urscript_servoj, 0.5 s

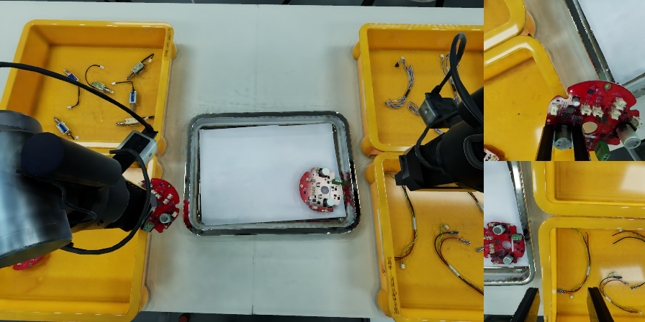R joints -31 -74 34 -128 -59 80 -35, 238 -271 138, -1 0 -100, 4 -100 0, 47. L joints -23 59 -38 -139 36 88 50, 194 200 114, 10 -4 -99, -43 -90 0, 15. Camera 125 11 589, 29 1 -96, 2 -100 -1
servoj([-0.5476, -1.2834, 0.5967, -2.2313, -1.0292, 1.3996, -0.6100]) # right
rq_move(4) # right
servoj([-0.4049, 1.0370, -0.6561, -2.4243, 0.6271, 1.5441, 0.8670]) # left
rq_move(176) # left

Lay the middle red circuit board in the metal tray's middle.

rq_move(1) # right
servoj([-0.7889, 0.5183, -0.9139, -2.1104, 0.4997, 1.7833, 0.7151]) # left
rq_move(255) # left
